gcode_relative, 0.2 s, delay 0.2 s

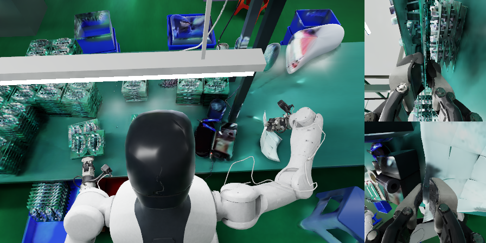R 442 -549 172, 37 41 -83, -32 -79 -53, 8. L 341 439 86, 99 13 0, 0 0 -100, 3. Camera -111 -48 1216, 50 -3 -87, -5 -100 0

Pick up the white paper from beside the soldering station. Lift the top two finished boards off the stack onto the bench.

T1 G91 G1 X-8.6 Y28.4 Z43.8 A7.2 B-4.0 C-1.7 S0.0
T2 G91 G1 X-33.2 Y-18.8 Z-6.4 A0.0 B0.4 C-2.5 S0.0
